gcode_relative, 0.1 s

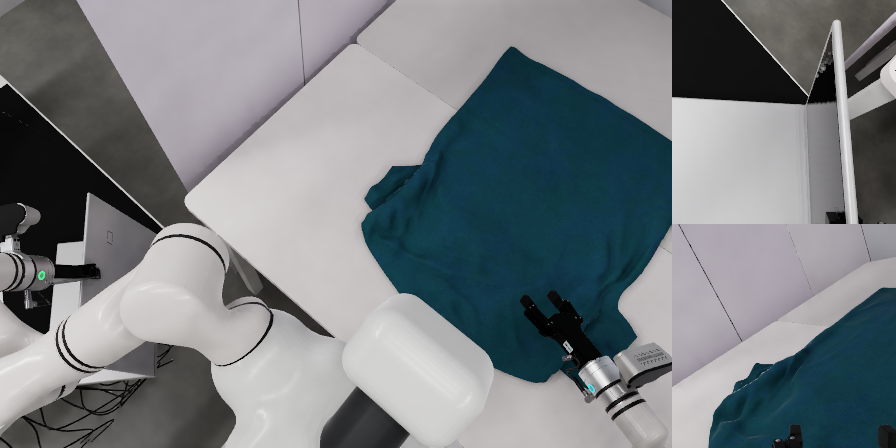R 409 -107 124, 42 85 -32, 76 -52 -40, 63. L -96 555 101, 32 5 -95, 72 -66 21, 9. Camera -17 15 1048, 29 26 -92, 66 -75 0

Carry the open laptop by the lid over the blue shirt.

T2 G91 G1 X0.3 Y0.1 Z3.1 A0.0 B0.0 C0.0 S0.0
